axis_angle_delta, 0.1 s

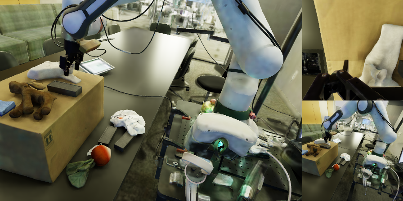R 729 -26 289, 14 1 -99, -3 100 0, 78. Camera 190 656 678, 16 -84 -52, -95 -27 15

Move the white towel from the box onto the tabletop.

position: 1.5 0.0 -1.2; rotation: -0.04 -0.84 -0.54 1.9; gripper: 7.8
